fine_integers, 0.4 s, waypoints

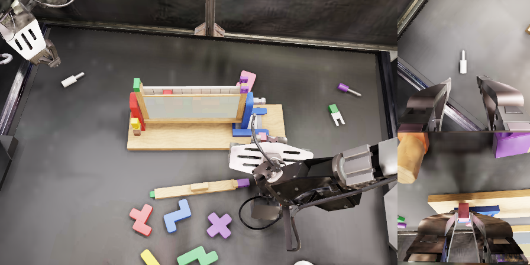R 141 -137 34, 66 6 -75, -5 100 3, 16. L 249 321 115, 16 -14 -98, -74 -67 -2, 36. Camera -168 -42 699, 42 5 -90, 11 -99 -1
14099,-13677,3381,-438,24161,623,1559,24944,32082,11458,27915,-12491,3105,3594

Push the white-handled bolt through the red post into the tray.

14010,-13858,3210,-488,24247,611,0,24712,32691,6667,28074,-12386,2495,3672
